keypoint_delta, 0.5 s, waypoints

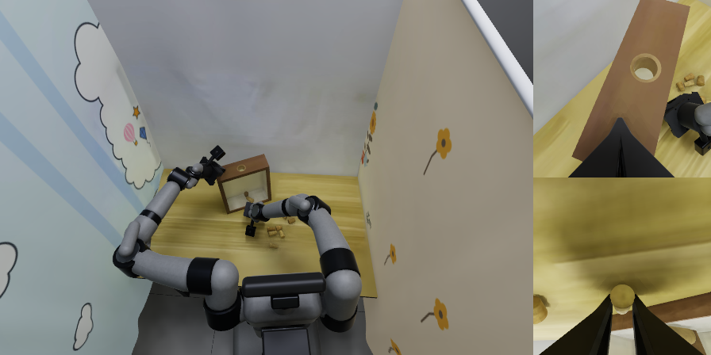R -56 1260 606, 11 91 39, -96 0 27, 18. L -192 996 666, 54 70 47, 64 2 -77, 0. Camera 1277, -1 84 54, 100 2 0

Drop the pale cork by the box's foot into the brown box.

R508361499474520412494520430 L501507497500503494500504494
